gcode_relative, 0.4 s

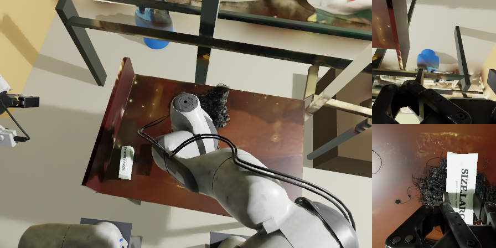R 348 -21 146, -11 -2 -99, 6 100 -2, 36. L 374 455 425, 48 -1 -88, 0 100 -1, 88. Camera 62 -39 1163, 36 2 -93, 10 -99 2

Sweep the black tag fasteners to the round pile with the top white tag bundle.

T1 G91 G1 X-25.1 Y-101.0 Z-21.3 A-0.6 B0.4 C-7.1 S0.4
